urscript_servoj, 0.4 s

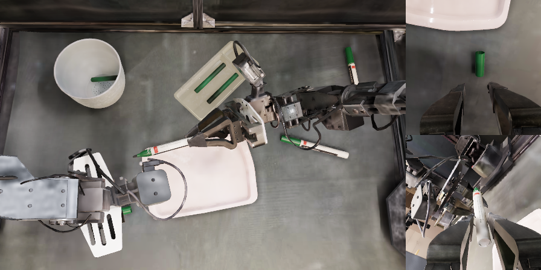R joints -38 29 33 -59 -78 79, 136 6 128, -32 95 3, 54 21 -82, 13. L joints 4 2 32 1 55 -15, 23 151 74, 0 -3 -100, -96 -30 1, 25. Camera -3 -5 703, 25 -1 -97, 1 -100 1
servoj([-0.6572, 0.5077, 0.5823, -1.0291, -1.3645, 1.3712]) # right
rq_move(205) # right
servoj([0.0733, 0.0355, 0.5518, 0.0101, 0.9541, -0.2646]) # left
rq_move(155) # left

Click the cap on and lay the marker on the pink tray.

rq_move(255) # right
servoj([0.0442, 0.0683, 0.6052, 0.0180, 0.8833, -0.2899]) # left
rq_move(154) # left
